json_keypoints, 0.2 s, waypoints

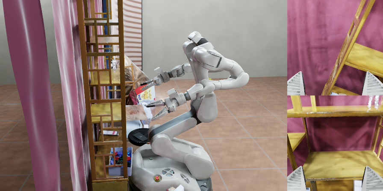R 350 -260 520, 92 -1 -39, -2 -100 -2, 119. L 348 264 518, 92 1 -40, 14 -94 30, 119. Camera 539 1724 1172, -10 -93 -34, -99 10 0
{"right": {"points": [239.3, -259.3, 567.2, 350.8, -190.9, 521.3, 348.6, -329.8, 519.2]}, "left": {"points": [238.2, 263.2, 565.8, 358.2, 199.0, 539.3, 338.6, 329.6, 497.1]}}

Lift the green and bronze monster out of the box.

{"right": {"points": [239.9, -253.3, 571.2, 351.4, -187.5, 525.2, 349.3, -321.2, 523.2]}, "left": {"points": [243.1, 260.9, 556.6, 359.7, 192.3, 526.4, 346.0, 325.4, 490.0]}}
